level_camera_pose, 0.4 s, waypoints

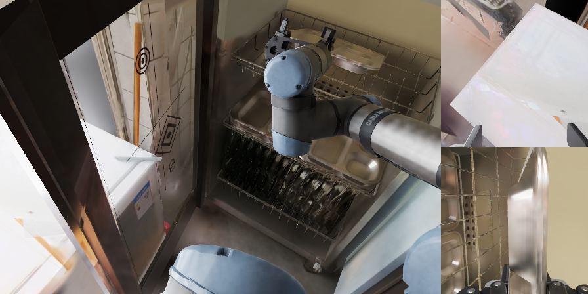R 296 405 685, 52 32 79, 17 -95 27, 33. L -466 407 279, -9 88 47, 99 1 16, 87. Camera 1019, 6 75 66, 100 -8 0
R574601421552532579517405527033 L384602320491588547599501516087

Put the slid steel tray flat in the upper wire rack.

R574606421546553571529415545052
